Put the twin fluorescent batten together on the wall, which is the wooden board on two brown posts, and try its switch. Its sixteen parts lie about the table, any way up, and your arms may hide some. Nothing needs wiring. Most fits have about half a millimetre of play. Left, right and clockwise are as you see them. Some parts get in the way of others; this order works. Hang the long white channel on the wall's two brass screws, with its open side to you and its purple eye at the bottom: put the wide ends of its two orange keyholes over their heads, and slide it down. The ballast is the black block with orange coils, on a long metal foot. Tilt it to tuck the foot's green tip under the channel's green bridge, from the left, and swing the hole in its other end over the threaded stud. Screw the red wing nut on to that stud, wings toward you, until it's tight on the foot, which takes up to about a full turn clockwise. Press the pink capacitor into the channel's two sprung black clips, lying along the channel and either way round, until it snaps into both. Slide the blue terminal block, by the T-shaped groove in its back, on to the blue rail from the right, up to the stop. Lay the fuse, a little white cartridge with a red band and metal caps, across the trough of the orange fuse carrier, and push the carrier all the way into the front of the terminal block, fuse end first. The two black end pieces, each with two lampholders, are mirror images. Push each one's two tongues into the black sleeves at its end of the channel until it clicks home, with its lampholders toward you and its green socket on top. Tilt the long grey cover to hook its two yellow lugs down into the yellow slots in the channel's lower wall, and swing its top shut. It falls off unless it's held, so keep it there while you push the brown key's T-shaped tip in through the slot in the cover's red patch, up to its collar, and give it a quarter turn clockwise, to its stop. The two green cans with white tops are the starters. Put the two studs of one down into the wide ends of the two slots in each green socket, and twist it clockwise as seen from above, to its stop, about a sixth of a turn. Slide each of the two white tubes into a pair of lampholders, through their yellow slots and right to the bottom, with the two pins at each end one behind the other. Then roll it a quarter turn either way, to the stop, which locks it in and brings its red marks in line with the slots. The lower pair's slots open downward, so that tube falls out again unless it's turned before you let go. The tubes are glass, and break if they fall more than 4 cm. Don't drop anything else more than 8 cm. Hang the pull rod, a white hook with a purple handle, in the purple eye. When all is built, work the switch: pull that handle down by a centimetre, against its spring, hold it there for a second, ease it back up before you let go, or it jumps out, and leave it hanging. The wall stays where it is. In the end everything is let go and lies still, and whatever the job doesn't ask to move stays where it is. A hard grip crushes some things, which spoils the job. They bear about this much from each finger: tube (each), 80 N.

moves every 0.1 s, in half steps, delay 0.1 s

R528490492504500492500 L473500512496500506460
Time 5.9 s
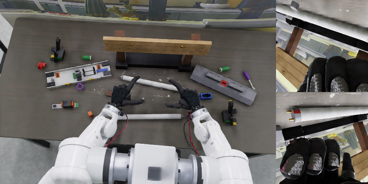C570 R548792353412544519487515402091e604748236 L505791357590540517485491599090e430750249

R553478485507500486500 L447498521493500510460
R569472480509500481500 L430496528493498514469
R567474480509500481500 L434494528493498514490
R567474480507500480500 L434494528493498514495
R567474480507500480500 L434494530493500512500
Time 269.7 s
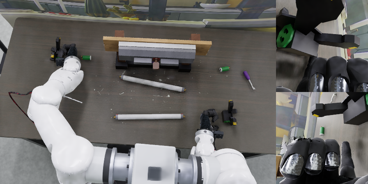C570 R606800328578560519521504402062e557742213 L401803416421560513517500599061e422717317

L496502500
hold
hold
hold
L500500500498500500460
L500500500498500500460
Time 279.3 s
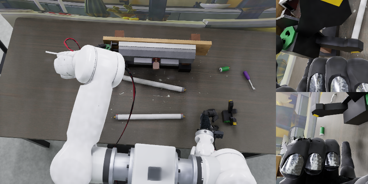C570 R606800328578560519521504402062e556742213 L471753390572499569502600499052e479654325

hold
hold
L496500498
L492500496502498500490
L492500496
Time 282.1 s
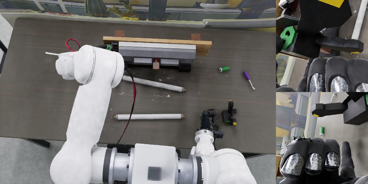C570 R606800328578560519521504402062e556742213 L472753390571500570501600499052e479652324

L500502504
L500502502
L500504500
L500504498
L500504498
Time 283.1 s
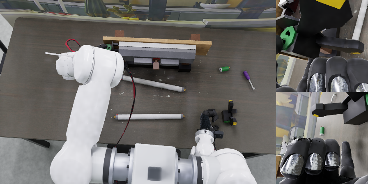C570 R606800328578560519521504402062e556742213 L472753390571499570501600500052e479652324

hold
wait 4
L504500500
L508500500
L508500500
hold
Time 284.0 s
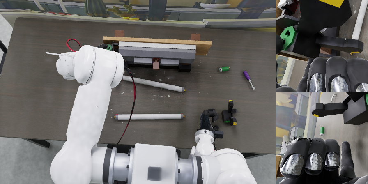C570 R606800328578560519521504402062e556742213 L473753390571499570501600500052e479652324

hold
hold
L506500500
L512500499
L514500499
L514500499
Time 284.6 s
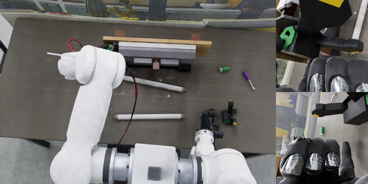C570 R606800328578560519521504402062e556742213 L475753390571499570501600500052e480651323

L514500499
L514500499e492490496
L514500501e490490497
L516500499
L518502499
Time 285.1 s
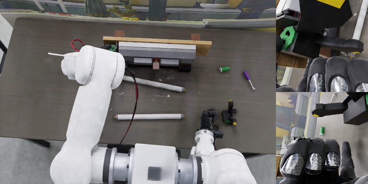C570 R606800328578560519521504402062e556742213 L477753390571500570501600499052e480650323

L518500499
L516500499
L520500499e492492496
L518500499e490492499
L500500500500500500490
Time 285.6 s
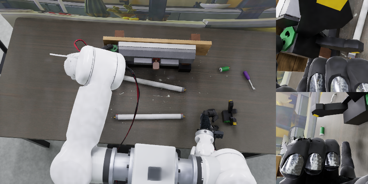C570 R606800328578560519521504402062e556742213 L479753390570501572500600499052e480649322

hold
hold
hold
L502500500500500500514
L502500500500500500514
L502500500500500500513
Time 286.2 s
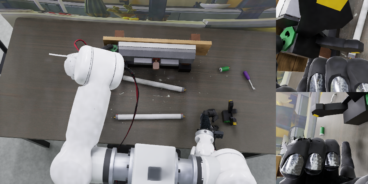C570 R606800328578560519521504402062e557742213 L480753389570500571500600499058e479649322

hold
hold
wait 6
R516502503
R532506506
R541506508
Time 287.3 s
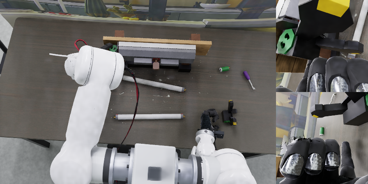C570 R607801329577560519522504402062e557743214 L480753389570501571500600499060e480649322

R534506506e487512523
R526506506e477512523
R516504503
R514502503
R514502503
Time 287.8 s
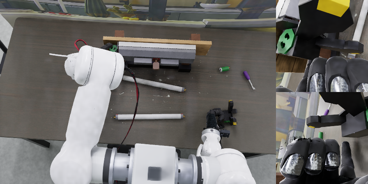C570 R614802330578560519521504402062e556745218 L479753389570501571500600499060e480649322

R516502503e491506515
R516502503e487506515
R516504503
R514502503
R506500502
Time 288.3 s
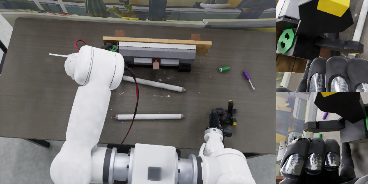C570 R617803331578560519521503402062e555746220 L479753389570501571500600499060e480649322

hold
hold
hold
R502500502500500500460
R502500502500500500460
R502500500500500500460
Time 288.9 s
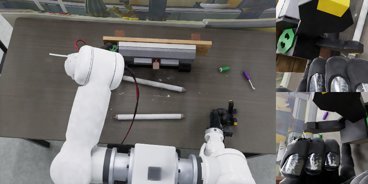C570 R618803331578560519521504402052e556747220 L479753389570501571500600499060e480649322

R500500500500500500460
R500500500500500500460
R500482500
R500464500
R500454500
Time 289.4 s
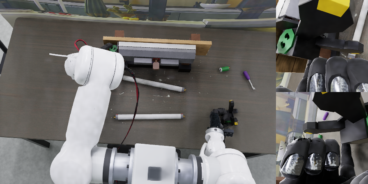C570 R618801331578560519521503402052e555746220 L479753389570501571500600499060e480649322

R498454500
R498472500e484496499
R498490502e486498505
R500500500
hold
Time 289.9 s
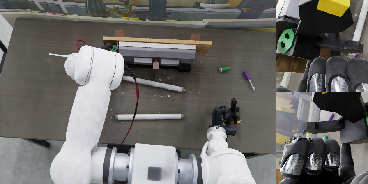C570 R618794331577560519521503402052e554745219 L479753389570501571500600499060e479649322

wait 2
R496494506500492492490 L473500488
R493490512499486484490 L445500477
R491490515499482482490 L428502470500498498500
R492494508497488490490 L453504479
R491492513497484486490 L474508473497486486500
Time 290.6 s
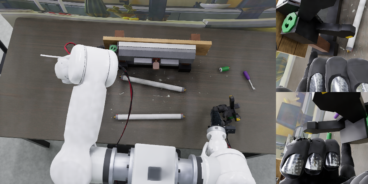C570 R617792333581553526530501405052e557745218 L470753386570500572500600500060e475649323

R487484519499476476490 L486508467499478476500e481508509
R485482523498472472490 L490512459498472470500e475510510
R485486523498472474490 L492516458496472472500
R485484523498472474490 L494516460496472472500
R485484521496472472490 L496512462498474470500
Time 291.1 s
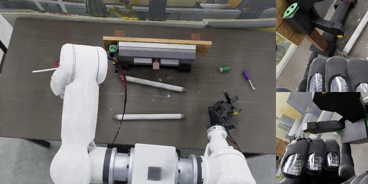C570 R614787339583533545551490414052e567745216 L465755377549486586523597503060e466650325

R485484523496472472490 L498512460498474470500
R487484523498472474490 L496512460496472470500
R487484523498472474490 L498514462496472470500
R487482525498472472490 L496514464498474470500
R485480525498472472490e539502510 L496514468496474470500
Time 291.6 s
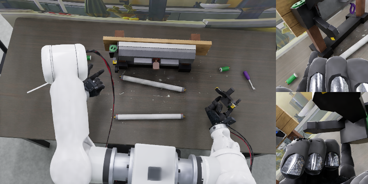C570 R611784344576517563565475428052e577745215 L464757370525478594544590509060e455653327

R487480525498472474490e539502512 L494516474496472470500
R489480525500472474490 L495516484496474470500
R492478527500472472490 L495518488494474470500
R489480525498474472490 L494516496494474470500
R488480527498474472490 L494516498494474468500
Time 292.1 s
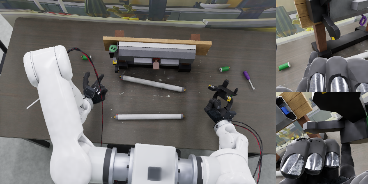C570 R607778351558499581572455448052e590745219 L462760365493480598563575520060e441661327

R486480527498472472490 L490518503494474468500
R488478527498472472490 L490518503494474470500
R489480525498472474490 L490516503496474470500
R487480525500472474490 L492516502496474470500
R487480525500472472490 L490518505494474470500
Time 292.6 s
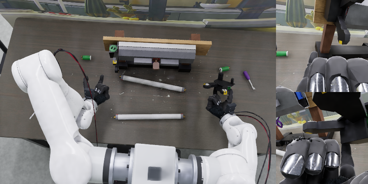C570 R604773357535489593570437466052e602743224 L459765366466490593574558533060e431668326

R487480525498472472490 L492518506494474470500
R488478527498472472490 L490518509496474470500
R488478527498472472490 L491518511496474470500
R488480527498472472490 L489518513494472470500
R490480527500472472490 L489518515494474470500
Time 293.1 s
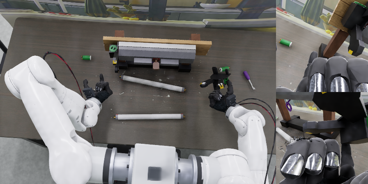C570 R601769363509485598560422483052e614739232 L456769368446505584578541547060e424674324

R490480527500472474490 L489518519496474470500
R488480527498474474490 L489520521496474472500
R488478527498474472490 L489520521494474472500e471528484
R488478527500472472490 L489520519494474470500e471526482
R490478527500472472490 L487518521496472470500
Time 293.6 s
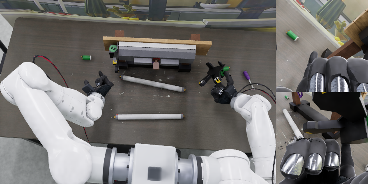C570 R597764369481487597541409496052e624734244 L453774372432525569573525564060e419680322

R490480527498472472490 L489518521496474470500
R488478527498472472490e546446559 L487520523494474470500
R488478529498474472490e544440560 L485520525494472472500
R490480527498474472490 L486520533496472472500
R488480527498472472490 L486524539496472472500
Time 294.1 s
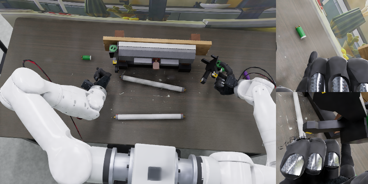C570 R594759376453498588514401506052e633723259 L450779379427549547559510581060e415685319

R488478529500472474490e512468559 L483526547496472472500
R488474529500472474490e510466560 L483526553496472474500
R490478527498472472490 L480526561498470474500
R488476529500474472490 L482528565498470474500
R497484518501486484490 L482528565498472474500
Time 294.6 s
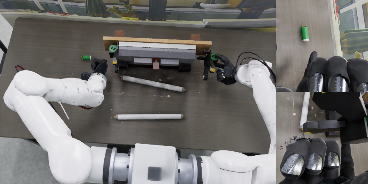C570 R590755381435511575491401507052e636716271 L446786390431566528539502592060e416691320

R502496506500496494490 L482528565496472474500e510542503
R502504500e508472504 L482528559497472476500
Re508470504 L483524549499476480500
L486520539499482486500
L491512523500490492500
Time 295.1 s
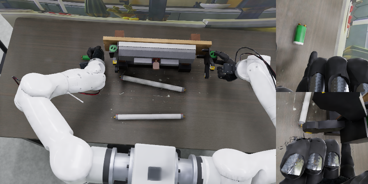C570 R590754383433515573486401507052e638707276 L442792404442580511518499598060e419699321

L493510518498492494500
L493512518498490492500
Re506474502 L493508520500490492500
Re506472502 L493508514500492494500
L495508512500494494500
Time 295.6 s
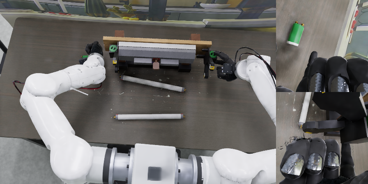C570 R591753383433515573486401507052e638705276 L440795410447584506509499600060e422702322

L495510512498494494500
L495508512498494494500
L495508512500494496500
L496506508
Re504484502 L498504502
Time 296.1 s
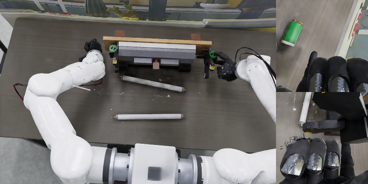C570 R590754383433515573486401507052e639704276 L440796413450587503505499600060e423704323

Re502486502
hold
hold
hold
hold
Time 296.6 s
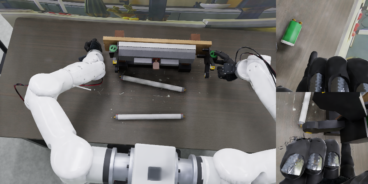C570 R590753383433515573486401507051e639702276 L440796413450587503505500600060e424704323

hold
hold
hold
hold
R492500502
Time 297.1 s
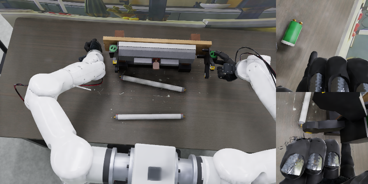C570 R590754383433515573486401507051e639702277 L440797413450587503505500600060e424704323

R488500505
R484500507
R484500507
R484500507502500500490
R486500507e499490510
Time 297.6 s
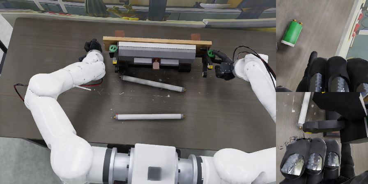C570 R588753384433514573486401507051e638703278 L440797413450587503505500600060e424704323

R488500505e500486508
R496500500
hold
hold
hold
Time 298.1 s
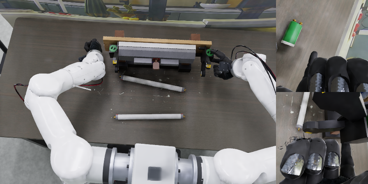C570 R587753385433514573486401506051e638701279 L440797413450587503505500600060e424704323

hold
R494500500
R488500501
R486500501
R484500501
R486500501
R484500501
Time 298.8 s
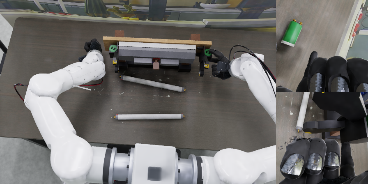C570 R584753385433514573486401506051e638701280 L440797413450587503505500600060e424704323

R486500501e500490506
R484500501e500488506
R488502497
R496502498
hold
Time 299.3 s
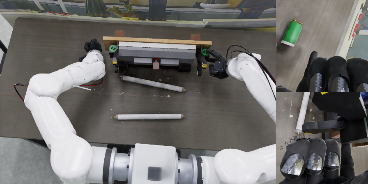C570 R582753385433514573486401506051e638700281 L440797413450587503505500600060e424704323

hold
R492502498
R486502499
R482500499
R484500499
R484500501
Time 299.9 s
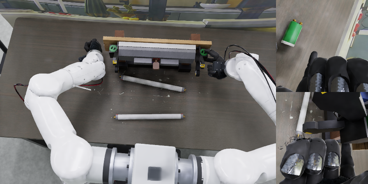C570 R580753385433514573486401506051e637701282 L440797413450587503505500600060e424704323

R484502501
R484502499
R484502499
R480502499e498492508
R480500499e498490508
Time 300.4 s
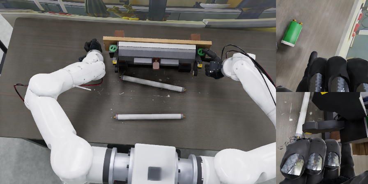C570 R576753386434514574486401506051e637701283 L440797413450587503505500600060e424704323

R482500499502498500490
R480500499
R500500500500500500490
hold
hold
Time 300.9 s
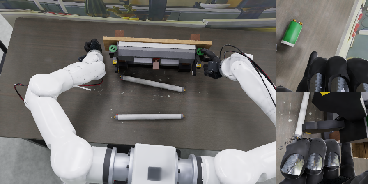C570 R576754386434514574485401505051e637700284 L440797413450587503505500600060e424704323

hold
hold
R498500500500500500515
R498500500500500500515
R498500500500500500514
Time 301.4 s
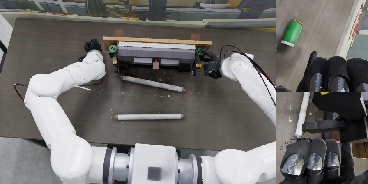C570 R576754386434514574485401506055e637700284 L440797412450587503505500600060e424704323

hold
hold
hold
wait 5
L498520500500498500472
L496536500500498500472
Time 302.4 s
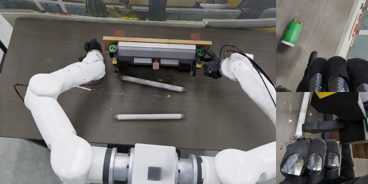C570 R576753386434514574485401506061e637700284 L439797413450587503504499600047e424705323

L498542498500500500488
L500524498
L500518498
L502518502
L502520500
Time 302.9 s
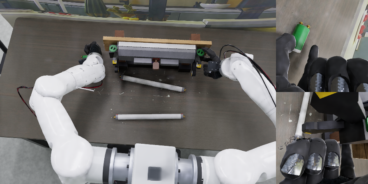C570 R576753386434514574485401506061e637700284 L438804413450586503504499600032e426709323

L502518500
L502516500
L502516500
L502516500
L502510500
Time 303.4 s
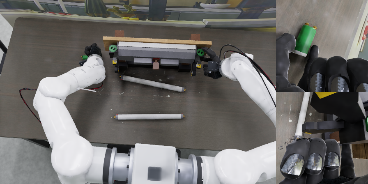C570 R576753386434514574485401506061e637700284 L438808413450586502504499600032e428712323

L502504500
hold
L504502500
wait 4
L502502500498500498467
L502502500498500498467
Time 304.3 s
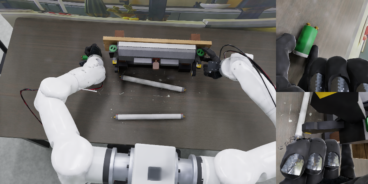C570 R576753386434514574485401506061e637700284 L438809412450587502504500600018e429713323

L500498500500500500486
L500498500500500500486
L500498500500500500486
L498482502
L498464502
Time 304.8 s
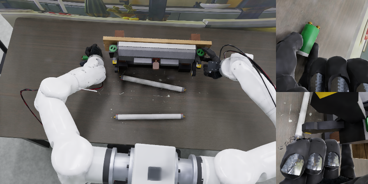C570 R576753386434514574485401506061e637700284 L439809412451587502504500600018e429712323

L498452504
L498452502
L500470500
L500488502
hold
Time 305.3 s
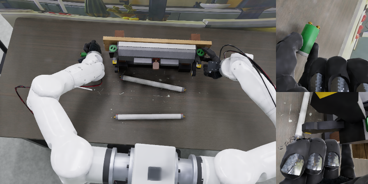C570 R576753386434514574485401506061e637700283 L438800413451587502504500600018e424706323

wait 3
R527496488 L497478490504496492490
R555492477502498498500 L497456480507492484490
R574492470 L495442476509490479490
R547496479 L501460486505494486490
R524506493501490490500 L501456482505494482490
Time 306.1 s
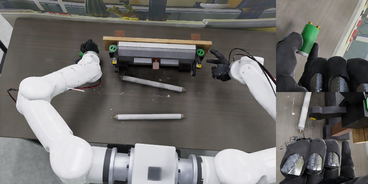C570 R585752382434514573484401504061e640697278 L437793409459591504499496600018e416702318

R514514499503480484500 L498442474509492475490
R512514503503482486500 L495442478509490477490
R512516503503482484500 L505442478509490477490
R510520503505478482500 L506436474510490473490
R508516504503484486500 L501448480509492477490
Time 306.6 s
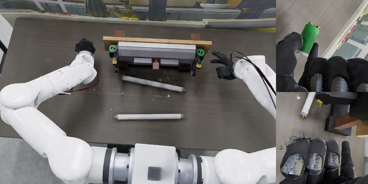C570 R589755382425521563470405496061e639697278 L437780403476597507490490599018e406697310

R508516504503482484500e497488514 L507446482511492477490
R510520505505474480500e495484518 L515438477512490471490
R508514506503484486500 L509454485509492479490
R510516503503484486500 L513456487509492479490
R512520505507476480500 L519446483510488471490
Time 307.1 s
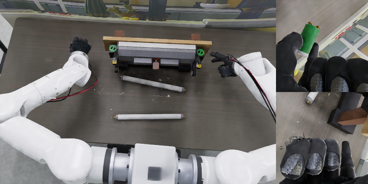C570 R591759383419531550457411486061e638696282 L438768398495599514480486597018e399693299

R512524507507474476500 L523436481512486465490
R512524507505472476500 L527436482512488465490
R510524505505472476500 L529440482514488467490
R514524507507472476500 L531444484514488467490e488508469
R512524505507472476500e493482518 L535448484512488467490
